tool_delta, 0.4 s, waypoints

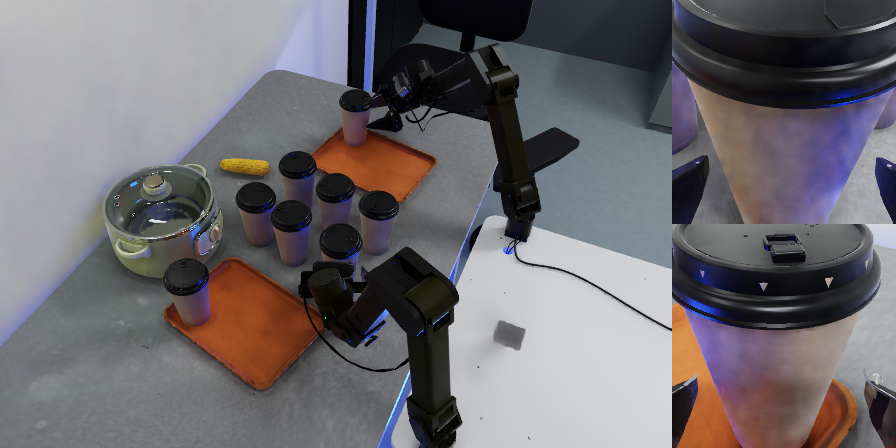R 90 1033 1420, -93 35 -12, -13 1 99, 87. L 13 1047 873, 4 35 93, 100 -2 -4, 88. Camera 1111, 0 72 70, 100 0 0

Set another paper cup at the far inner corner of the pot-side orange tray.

R537496452506500498501 L499497520502501500500
